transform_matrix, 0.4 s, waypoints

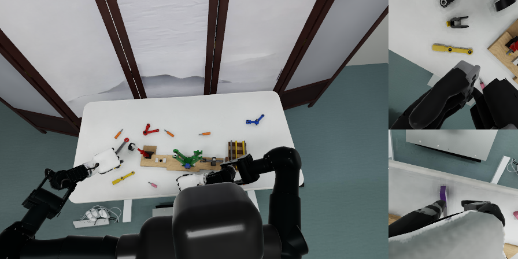R 257 31 56, 10 4 -99, -25 97 1, 22, tips -18 141 185, -14 179 189, -25 143 149, -46 148 144, -68 151 138. L 343 344 170, -8 -3 -100, 55 -83 -1, 18, tips 45 121 189, 45 181 194, 49 130 149, 69 135 140, 89 138 130. Camera -7 12 1143, 47 -3 -88, -7 -100 0
right matrix: -0.963 -0.248 0.102 0.257 -0.245 0.969 0.040 0.031 -0.109 0.014 -0.994 0.056; gripper: 0.022; thumb: -0.018 0.141 0.185; index: -0.014 0.179 0.189; middle: -0.025 0.143 0.149; ring: -0.046 0.148 0.144; little: -0.068 0.151 0.138
left matrix: 0.831 0.550 -0.075 0.343 0.550 -0.835 -0.033 0.344 -0.081 -0.014 -0.997 0.170; gripper: 0.018; thumb: 0.045 0.121 0.189; index: 0.045 0.181 0.194; middle: 0.049 0.130 0.149; ring: 0.069 0.135 0.140; little: 0.089 0.138 0.130

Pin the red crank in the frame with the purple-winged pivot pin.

right matrix: -0.964 -0.246 0.100 0.268 -0.243 0.969 0.036 0.017 -0.105 0.010 -0.994 0.036; gripper: 0.028
left gripper: 0.024; thumb: 0.045 0.122 0.189; index: 0.045 0.180 0.195
